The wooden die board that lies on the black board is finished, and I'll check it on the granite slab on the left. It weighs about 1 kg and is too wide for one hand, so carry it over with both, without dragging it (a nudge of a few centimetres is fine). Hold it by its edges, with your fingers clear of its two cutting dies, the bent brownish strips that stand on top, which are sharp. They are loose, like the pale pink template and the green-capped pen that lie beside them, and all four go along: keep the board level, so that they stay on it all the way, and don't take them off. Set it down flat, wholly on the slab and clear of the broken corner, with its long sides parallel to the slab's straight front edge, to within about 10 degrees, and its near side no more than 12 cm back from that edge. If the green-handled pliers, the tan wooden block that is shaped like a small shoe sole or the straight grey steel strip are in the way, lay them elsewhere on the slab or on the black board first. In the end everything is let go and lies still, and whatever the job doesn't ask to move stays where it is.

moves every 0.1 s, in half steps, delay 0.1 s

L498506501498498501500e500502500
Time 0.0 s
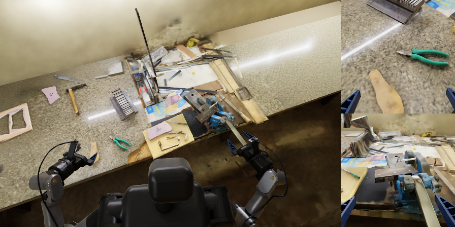C559 R587762366458526587590498544101e583780263 L383769351527560575595497468101e379759246

L494526502494492501500e503504501
L492550506487484499500e504510505
L489568509482478499500e507514506
L489578509481476502500e508518508
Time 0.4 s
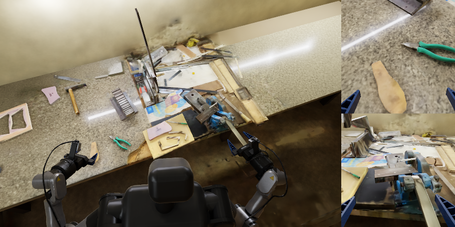C559 R587762366458526587590498544101e583780263 L380779352518567572598495480101e380761247

L491582508482474503500e510520509
L495578509486472502500e512522508
L498570510488472503500e512520508
L499562509492474506500e512520508
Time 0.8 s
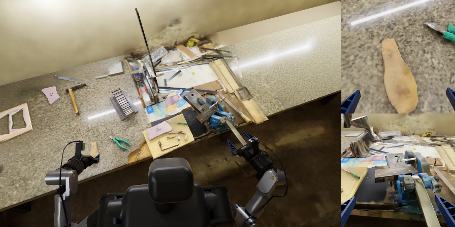C559 R587762366458526587590498544101e583780263 L377796353501576565600496503101e382765249

L504548509496480506500e511518506
L508536508498484505500e509516507
L508524508499488503500e507512506
L508514508501494502500e504508505
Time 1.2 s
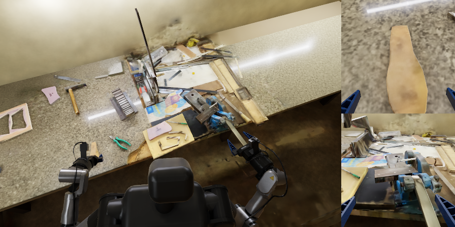C559 R587762366458526587590498544101e583780263 L377804355489577563599500517101e384767250

L504504505e503504501
L503500503
hold
hold
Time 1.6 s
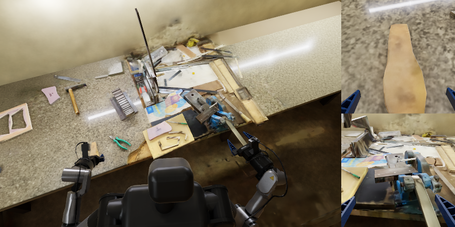C559 R587762366458526587590498544101e583780263 L377804355488577563598500518101e385768250

hold
L502500504502500499484
L501504506500500500484
L499506507500500500491e486484502
L496506506e482478499
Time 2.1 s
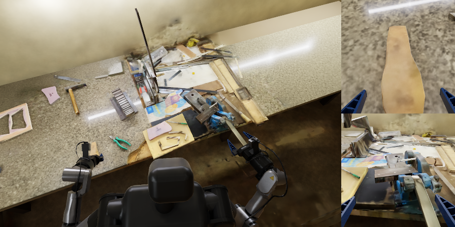C559 R587762366458526587590498544101e583780263 L378805357488576564598500518086e384768250

L496510502
L497510503
L498506505
L499504507e489488505
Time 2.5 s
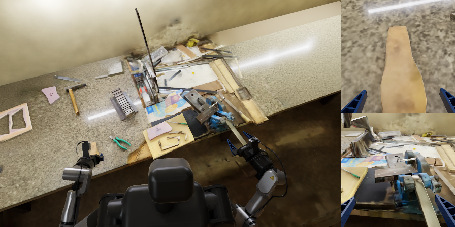C559 R587762366458526587590498544101e583780263 L378806357489577563598500518086e382766251

L496506506e488486503
L494510502
L497510503
L498508505
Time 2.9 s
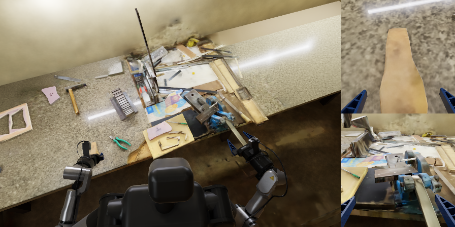C559 R587762366458526587590498544101e583780263 L377808359489577563598500518086e381765251

L498506505
L498508505
L498508505
L498508505
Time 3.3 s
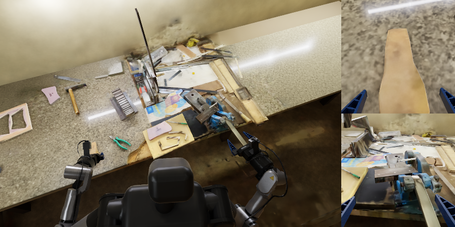C559 R587762366458526587590498544101e583780263 L377809360488577563598500518086e382765252

L498506505
L497504503
hold
hold
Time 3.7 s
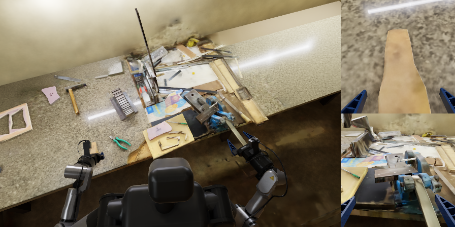C559 R587762366458526587590498544101e583780263 L377810360488577563598500518086e382766253

hold
hold
L500500500500500500460
L500500500500500500460
L500500500500500500460
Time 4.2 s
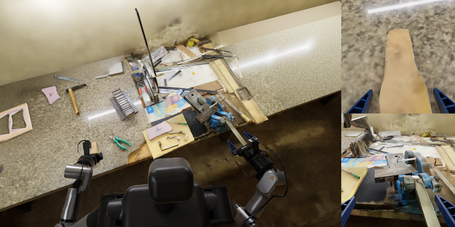C559 R587762366458526587590498544101e583780263 L377810360488577563598500518053e382766253

L500500500500500500460
L500500500500500500460
L500500500500500500460
L500500500500500500460
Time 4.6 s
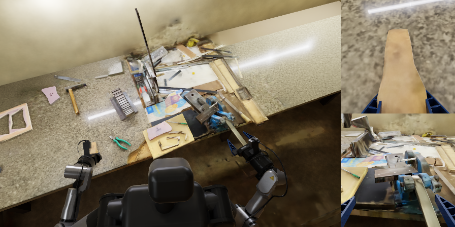C559 R587762366458526587590498544101e583780263 L377810360488577563598500518044e381765253

L500486500
L500470500
L501450502
L501438502
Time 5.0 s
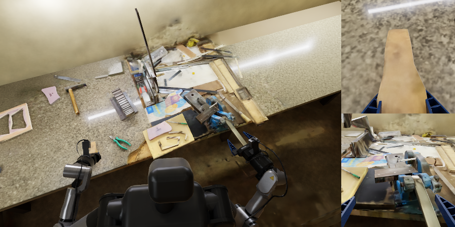C559 R587762366458526587590498544101e583780263 L377805360489577563598500518044e379763254

L499434503e469452509
L499434503e466442506
L497464499
L499490498
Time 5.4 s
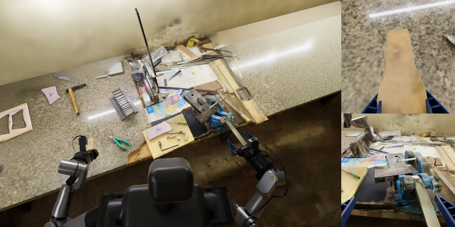C559 R587762366458526587590498544101e583780263 L377793361488576564598500518044e375756255

hold
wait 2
L499500503e498498505
L491504515499500498490e499502513
L478506531503498497490e500510526
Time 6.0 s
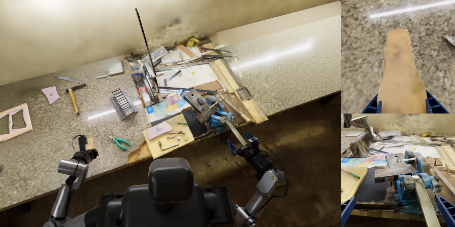C559 R587762366458526587590498544101e583780263 L375794362489577563598499518044e375756258

L472510547505496496490e502516536
L469516559504494494490e503520549
L466520569504496494490e505520559
L467522575505496496490e508518566
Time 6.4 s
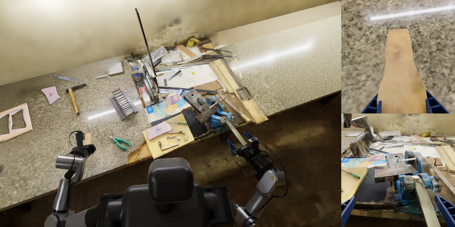C559 R587762366458526587590498544101e583780263 L369798373490576565598496521044e376759266

L468526579e511514571
L474526583e514510579
L479526583e515504583
L483524579e518498579
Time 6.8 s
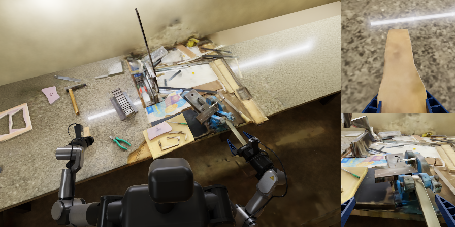C559 R587762366458526587590498544101e583780263 L363804391489575565597495522044e379761282

L487522573498500501490e520494578
L491518567496502502490e521490576
L496512562497502503490e520486568
L496510552498502505490e520484557
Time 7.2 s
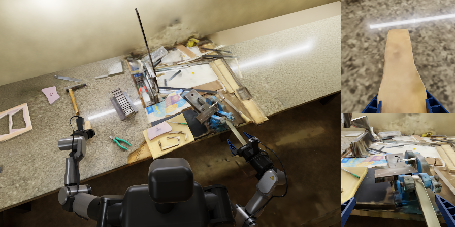C559 R587762366458526587590498544101e583780263 L360809403488577563598498521044e382759296

L498506542e517486545
L497502529499502503490e514488533
L499500518e509492520
L501498508e503496507
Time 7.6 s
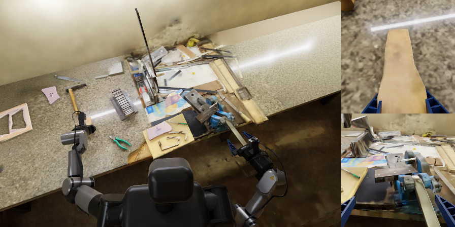C559 R587762366458526587590498544101e583780263 L360809408488577563598500520044e384757302

hold
hold
hold
hold
L501498502500500500532
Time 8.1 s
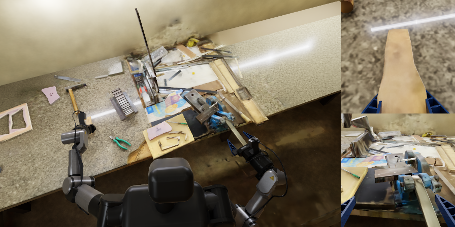C559 R587762366458526587590498544101e583780263 L360809408488577563598500520046e385757302

L501498502500500500532
L500488500500500500527
L499478498500500500508
L498432501
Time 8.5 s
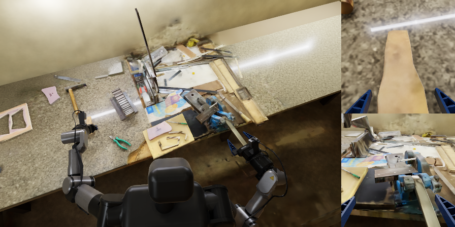C559 R587762366458526587590498544101e583780263 L360806408488577562598500520075e384755303

L498396501
L499424507
L500476504
L501504497
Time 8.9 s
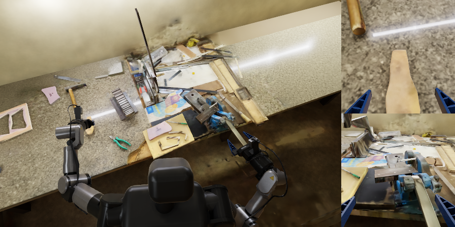C559 R587762366458526587590498544101e583780263 L360794409488576563598500519075e382751303

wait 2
L504502500499502503500e501500502
L521500504496510506500e502496506
L541498511494524511500e503492512
L561492515493536518500e504488516
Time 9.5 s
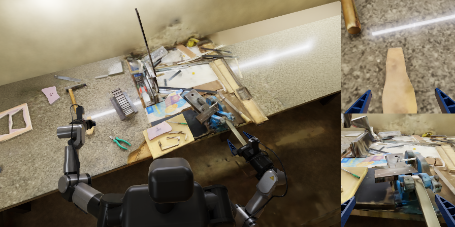C559 R587762366458526587590498544101e583780263 L366795410490578562600507507075e383750305

L575492514491544525500e506484519
L588494513488554529500e508478523
L594498506484562533500e509474527
L596498501483566537500e510472528
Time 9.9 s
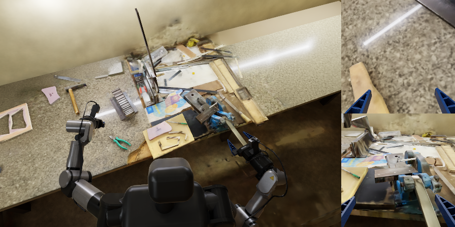C559 R587762366458526587590498544101e583780263 L385795411497583556589527464075e384746309

L596502492484570539500e511470526
L589508480482574540500e510470524
L581514470479576542500e510468524
L569516462479574542500e512464523
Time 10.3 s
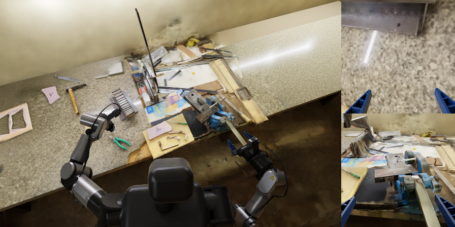C559 R587762366458526587590498544101e583780263 L403798406499590544546539420075e386740315

L555518455478572540500e510464519
L539520449475570539500e510466519
L526518448474566537500e511466517
L515516448475562532500e510466513
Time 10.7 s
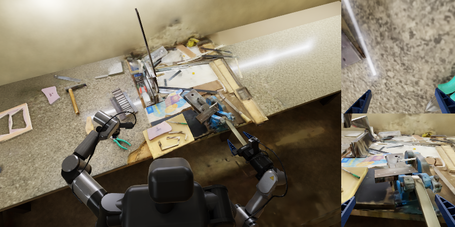C559 R587762366458526587590498544101e583780263 L411802396493595530495530405075e388734318

L504516448476556530500e507470512
L497514451477548527500e506474508
L493510457479540522500e505476507
L490504465484532518500e504480505
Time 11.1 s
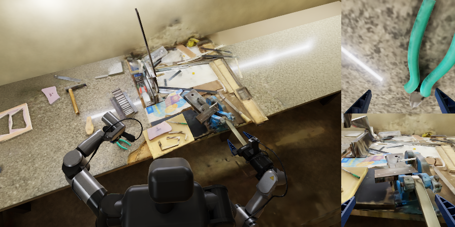C559 R587762366458526587590498544101e583780263 L411805385483597516454507412075e390728320

L489502474488522512500e501486502
L494502485492512508500e501492502
L496500495e501496502
hold
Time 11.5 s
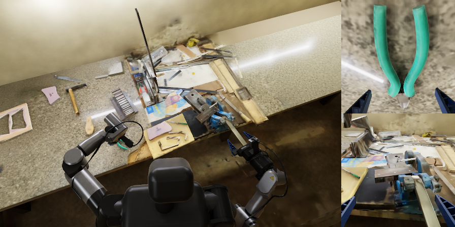C559 R587762366458526587590498544101e583780263 L409806383479597513447500415075e390726321

hold
hold
hold
R500500500500500500474 L500502500
R500500500500500500474 L501506502
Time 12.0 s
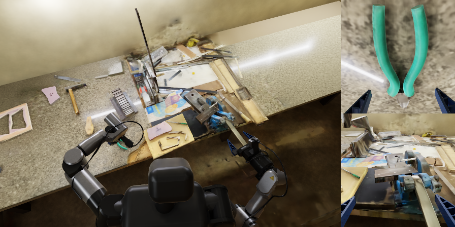C559 R587762366458526587590498544090e583780262 L409806383479597513447500415075e391726321

R500500500500500500486e516482471 L499508503
Re521476463 L499510503e503480503
R501508497 L496512502e504474505
L493506503
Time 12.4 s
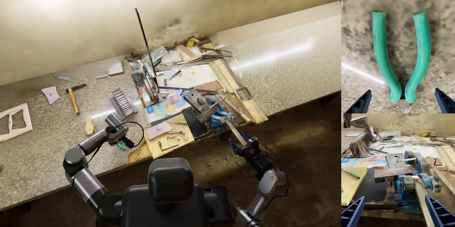C559 R587763366458526587590498544076e585777259 L410808383479597513446500416075e391725321

L494504502
Re516478471 L497506503
Re517476469 L497508503e503486503
R501508497 L496510502e505482502
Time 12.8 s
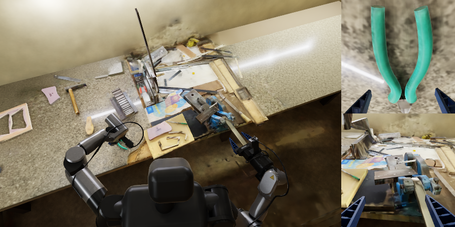C559 R587762366458526587590498544076e586776258 L410809383479597513446500416075e392723322

L494506502
L494506502
L497508503
Re509486485 L496510502
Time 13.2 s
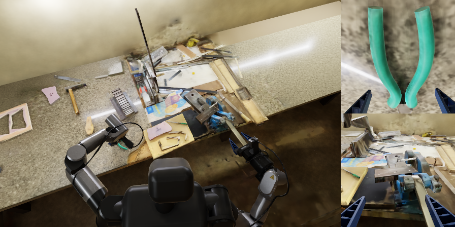C559 R587762366458526587590498544076e587775256 L409810383479597513446500416075e393722322

Re509488485 L496512502
L496512502e505490502
L498510501e506488504
R500500500 L500500500
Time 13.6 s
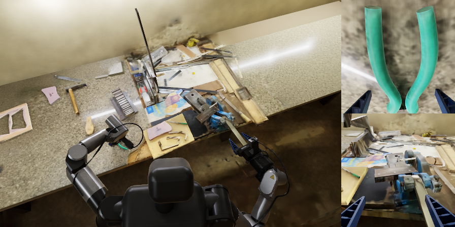C559 R587762366458526587590498544076e588774255 L409812384479597513446500416075e393721323

L500500500
hold
hold
hold
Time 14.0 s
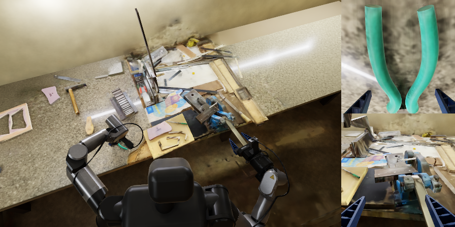C559 R587762366458526587590498544076e588774254 L409812383479597513447500416075e393721323

L500500500500500500460
L500500500500500500460
L500500500500500500460
L501500502500500500460
